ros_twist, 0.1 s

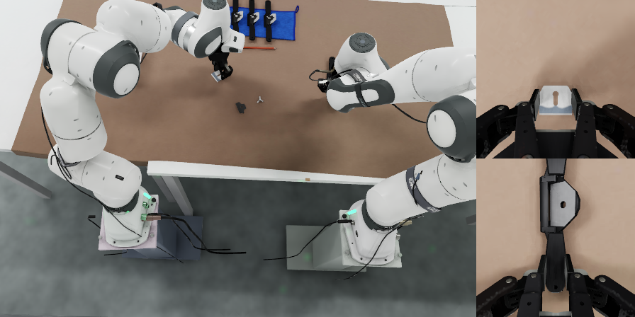R 419 -277 24, 16 -2 -99, -5 -100 1, 24. L 489 137 11, 1 -1 -100, -78 -63 0, 44. Camera -299 25 1114, 37 2 -93, 7 -100 1

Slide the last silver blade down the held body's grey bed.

right_twist: {linear: {x: -0.005, y: 0.002, z: 0.087}, angular: {x: -0.05, y: -0.06, z: 0.71}}
right_gripper: {position: 0.000}
left_twist: {linear: {x: 0.000, y: 0.000, z: -0.004}, angular: {x: 0.00, y: 0.00, z: 0.00}}
left_gripper: {position: 0.004}
